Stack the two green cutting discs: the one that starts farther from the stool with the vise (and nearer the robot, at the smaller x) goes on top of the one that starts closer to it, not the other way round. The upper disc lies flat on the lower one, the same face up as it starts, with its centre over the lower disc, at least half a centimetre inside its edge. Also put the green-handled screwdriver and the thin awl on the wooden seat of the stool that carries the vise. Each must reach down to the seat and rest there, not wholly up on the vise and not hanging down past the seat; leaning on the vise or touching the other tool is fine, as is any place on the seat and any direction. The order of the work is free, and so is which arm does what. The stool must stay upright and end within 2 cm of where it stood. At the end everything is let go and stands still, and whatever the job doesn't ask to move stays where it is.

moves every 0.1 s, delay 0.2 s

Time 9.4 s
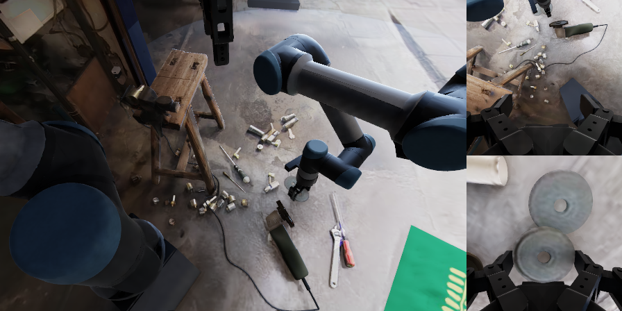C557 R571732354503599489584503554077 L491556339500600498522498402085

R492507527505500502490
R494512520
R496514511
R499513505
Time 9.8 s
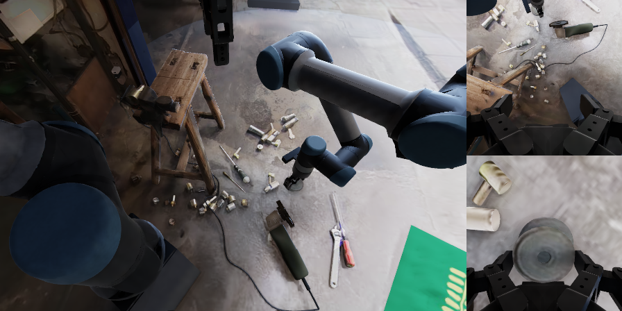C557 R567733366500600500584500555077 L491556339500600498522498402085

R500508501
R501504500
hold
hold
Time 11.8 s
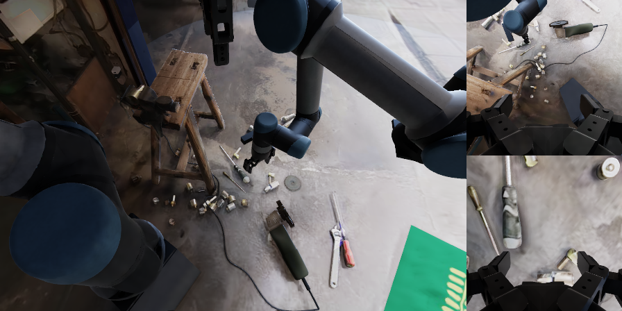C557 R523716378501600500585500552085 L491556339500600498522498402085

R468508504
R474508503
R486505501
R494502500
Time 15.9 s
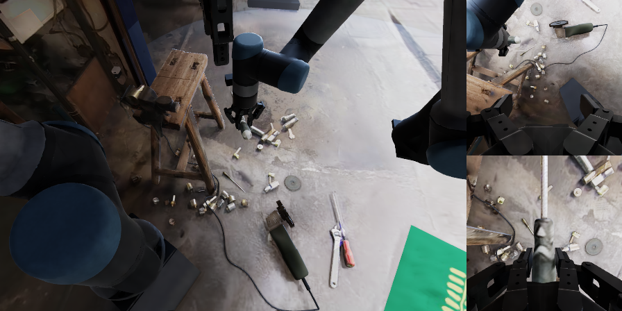C557 R508650385501600500598499520029 L491556339500600498522498402085

R467425517501515501490
R456433518501514500490
R438451520501512500490
R429464520500511500490
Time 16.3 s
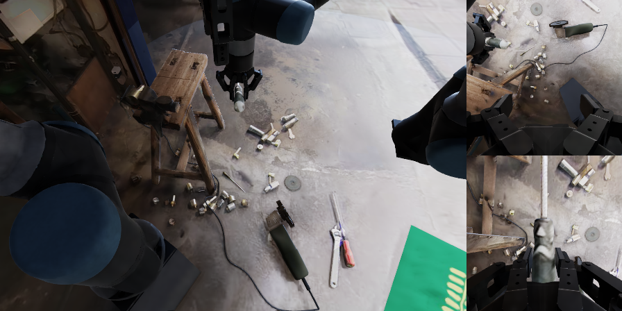C557 R500622390501600500600499501029 L491556339500600498522498402085

R422483519500507501490
R421491518500504501490
R425499516
R429499515
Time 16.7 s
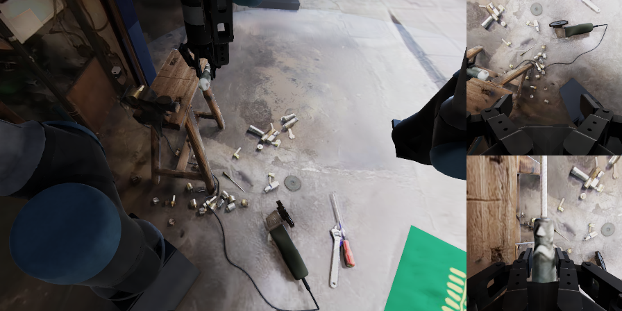C557 R475611397500600500599500489029 L491556339500600498522498402085

R440506512
R446512511
R463523507
R475529505
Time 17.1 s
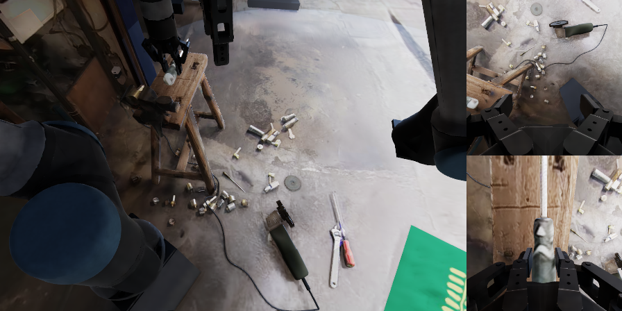C557 R450612403500600500599500488029 L491556339500600498522498402085

R490530501
R495526501
R499518500
R499513500
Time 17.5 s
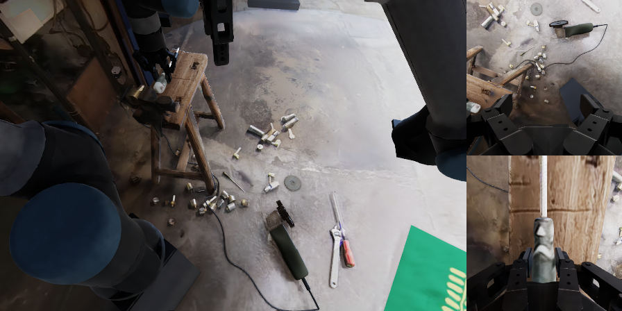C557 R442621405500600500599500488029 L491556339500600498522498402085

R500506499
R500503499
hold
hold
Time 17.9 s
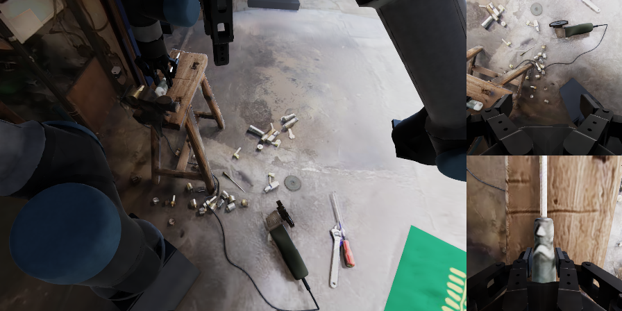C557 R441625405500600500599500488029 L491556339500600498522498402085

R501501499500500499515
R501500499500500499515
R501487499500500500515
R500474500500500500510
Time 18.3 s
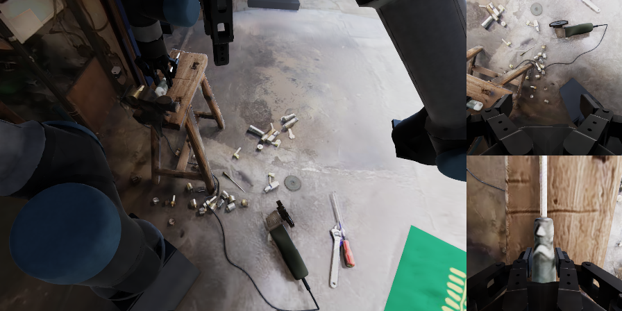C557 R441625405500600501599500488032 L491556339500600498522498402085

R511457496
R522449494
R548460486502494501500
R565477483504490502500
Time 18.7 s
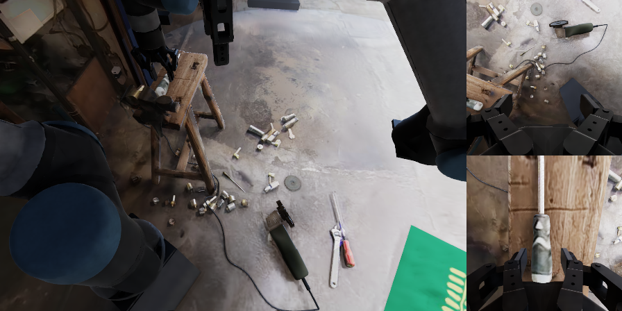C557 R444616404501600500599499488044 L491556339500600498522498402085

R579493478506484503500
R578494479506483503500
R575506478507479503500
R572515478508479503500
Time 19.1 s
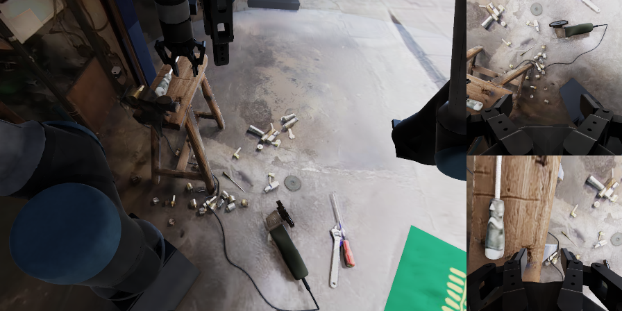C557 R467609397498600505600501502044 L491556339500600498522498402085

R561536477509477504500
R551549477509477504500
R533565479509476503500
R523571481509476503500
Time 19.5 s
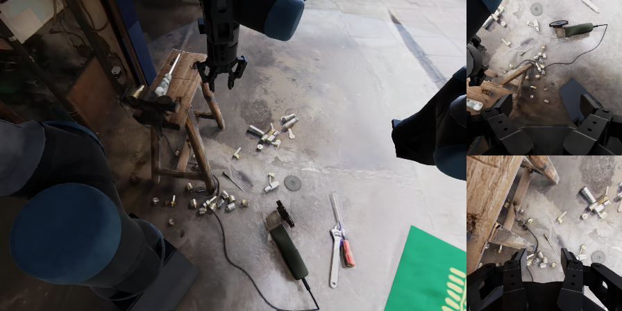C557 R491618388492599513596504529044 L491556339500600498522498402085

R510577484508477503500
R505578485507478503500
R499580486507481502500
R499580486507482502500
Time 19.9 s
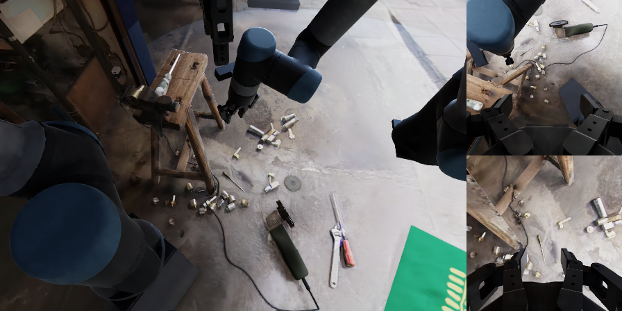C557 R499644381483596520583503556044 L491556339500600498522498402085

R499581486505487501500
R499580486503490501500
R498579488502495500500
R499578490
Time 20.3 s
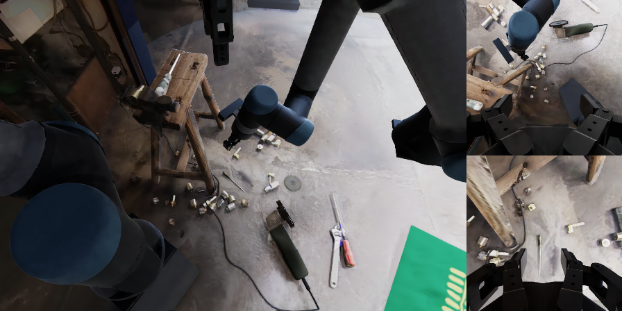C557 R498673376476594523570500571044 L491556339500600498522498402085

R499572493
R499567494
R499555497
R499548498
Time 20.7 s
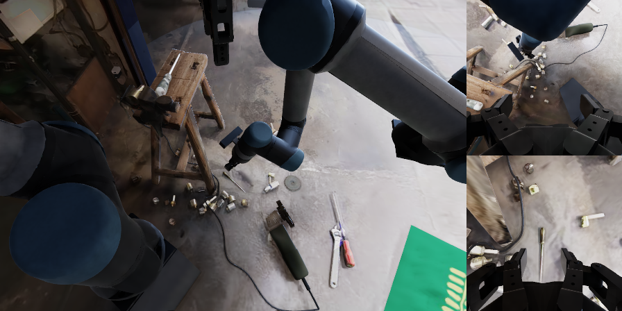C557 R498701372475594524567499574044 L491556339500600498522498402085

R499536500
R499530500
R499515501
R499506501
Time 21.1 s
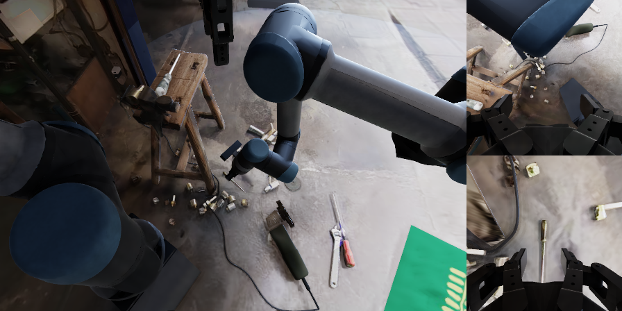C557 R498718371475594524567499574044 L491556339500600498522498402085

hold
hold
R494507506500500500482
R489514511500501500482
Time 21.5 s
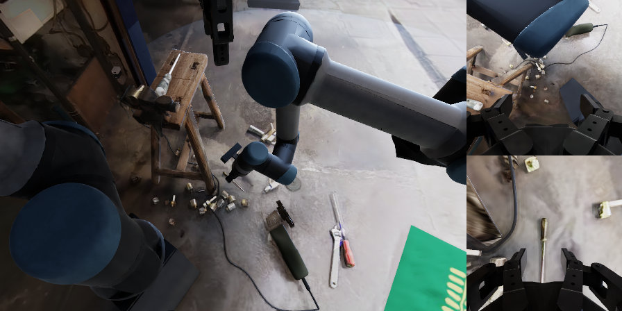C557 R498721371475594524567499574044 L491556339500600498522498402085

R487521513500501500483
R488522511
R492521508
R494519507
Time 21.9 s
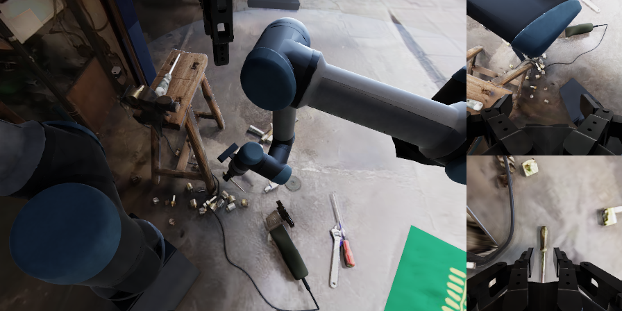C557 R494725375475594524568499573026 L491556339500600498522498402085

R497514504
R498511503
R499506501
R500503501
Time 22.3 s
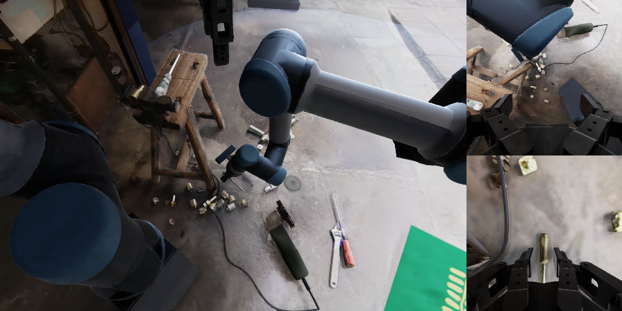C557 R492731377475594524568499573026 L491556339500600498522498402085

hold
hold
hold
R501501500499500500474
R501500500500500500474
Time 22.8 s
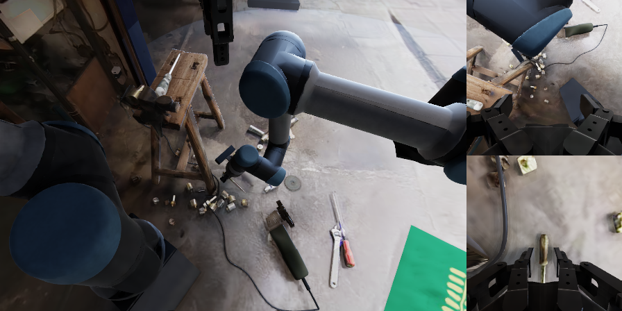C557 R492732377475594524568499573026 L491556339500600498522498402085

R501500500500500500475
R500500500500500500488
R500500500500500500489
R500500500500500500489
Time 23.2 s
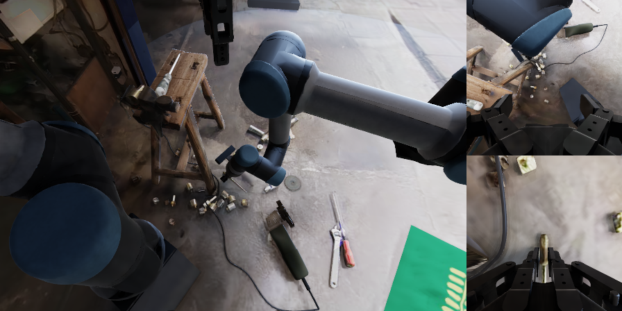C557 R492732377475594524568499573011 L491556339500600498522498402085

hold
R500489500
R500479500
R500460500
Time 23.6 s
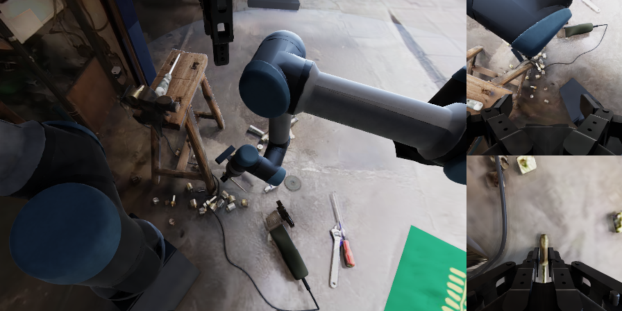C557 R492732377475594524568499573011 L491556339500600498522498402085

R499449500
R498432501500504500490
R498424501500508500490
R498418506500513501490
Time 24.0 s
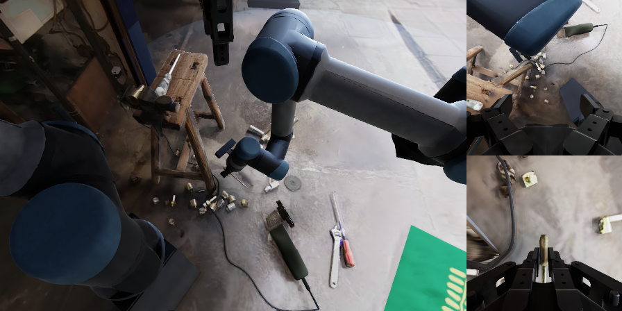C557 R493718377476594524568499573011 L491556339500600498522498402085

R499419510500515501490
R500420517500518501490
R501420522501520500490
R502421527501522500490
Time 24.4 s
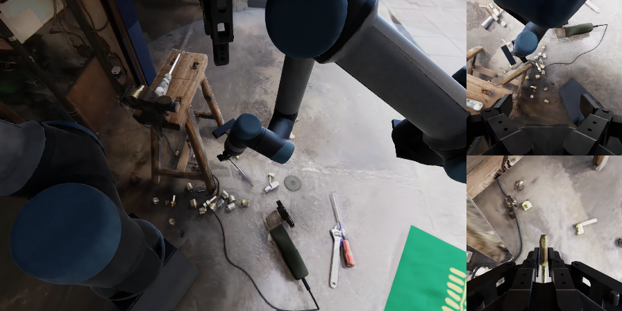C557 R493690379480594527579500561011 L491556339500600498522498402085

R502422529501522500490
R503423531500523501490
R503424531500523501490
R501424533500523501490
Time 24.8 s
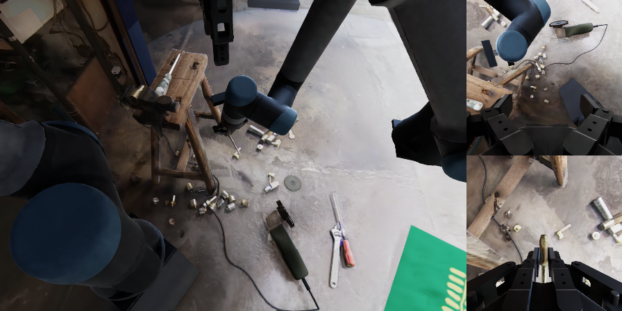C557 R494663388488594532592499538011 L491556339500600498522498402085

R499424534501522501490
R493426538501520501490
R488428540501519501490
R475437546500517501490
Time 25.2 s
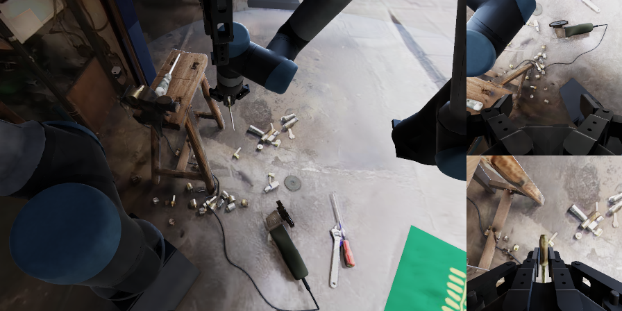C557 R495636400497594534599499511011 L491556339500600498522498402085

R467444550500515501490
R454463552500509501490
R448476551501505500490
R445491547
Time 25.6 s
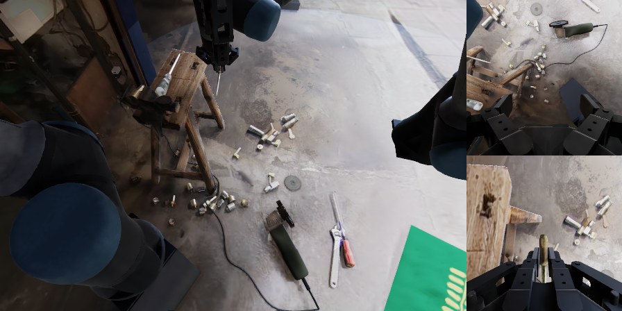C557 R486615416503594534600500491011 L491556339500600498522498402085

R447495544
R455507537
R460514532
R474524521
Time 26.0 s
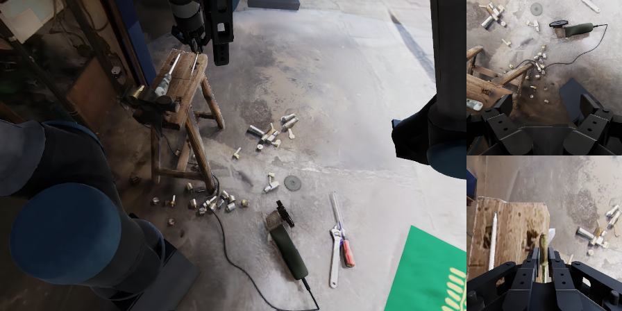C557 R467611433505594534599500488011 L491556339500600498522498402085

R482528514
R493528506
R496524504
R499516502
